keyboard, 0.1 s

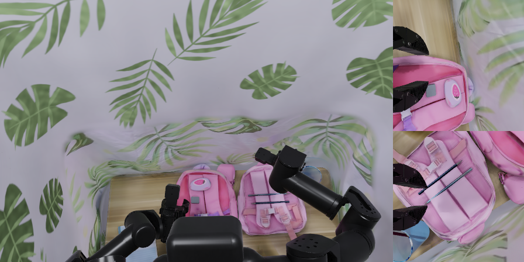R 340 1331 455, 8 100 -2, 53 -2 85, 34. L -90 1333 388, 7 81 59, 99 0 -13, 52. Camera 1474, -1 88 47, 100 1 0

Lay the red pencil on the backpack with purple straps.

R> d12 r3 w1 e4 j1 z5 L> a12 r3 s3 e1
